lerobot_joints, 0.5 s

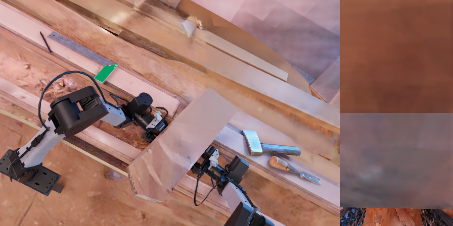R joints -6 98 39 5 -75 -51, 320 -182 99, 26 94 -22, 96 -28 -5, 55. L joints -32 131 68 44 69 19, 323 -81 78, -22 -97 -11, -97 22 0, 57. Camera -1 -4 932, 46 -4 -89, 41 -88 25
{"right_j1.pos": -6.1, "right_j2.pos": 98.2, "right_j3.pos": 39.1, "right_j4.pos": 4.6, "right_j5.pos": -74.9, "right_j6.pos": -50.8, "right_grip.pos": 59, "left_j1.pos": -32.2, "left_j2.pos": 131.4, "left_j3.pos": 68.0, "left_j4.pos": 43.6, "left_j5.pos": 69.2, "left_j6.pos": 19.2, "left_grip.pos": 60}

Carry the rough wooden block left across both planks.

{"right_j1.pos": -6.2, "right_j2.pos": 96.7, "right_j3.pos": 40.1, "right_j4.pos": 6.2, "right_j5.pos": -80.4, "right_j6.pos": -49.7, "right_grip.pos": 60, "left_j1.pos": -31.9, "left_j2.pos": 128.7, "left_j3.pos": 67.8, "left_j4.pos": 46.0, "left_j5.pos": 68.7, "left_j6.pos": 18.1, "left_grip.pos": 60}
